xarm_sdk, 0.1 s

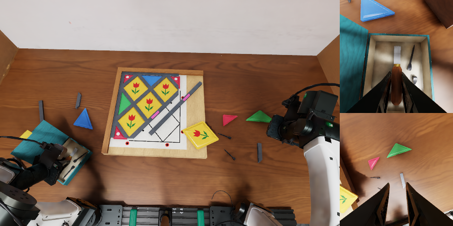R 270 -362 172, 38 -15 -91, -39 -92 0, 32. L 181 391 21, 49 -28 -82, -49 -87 0, 18. Camera 48 -1 751, 43 -1 -90, 1 -100 2
right.set_servo_cartesian([270.0, -361.7, 172.3, -179.7, -24.1, -23.0])
right.set_gripper_position(298)
left.set_servo_cartesian([181.3, 391.0, 20.7, -179.7, -34.5, -29.6])
left.set_gripper_position(168)

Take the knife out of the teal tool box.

right.set_servo_cartesian([269.7, -361.5, 172.0, -179.7, -24.1, -23.0])
right.set_gripper_position(305)
left.set_servo_cartesian([179.6, 389.3, 36.2, -174.3, -33.7, -32.6])
left.set_gripper_position(0)
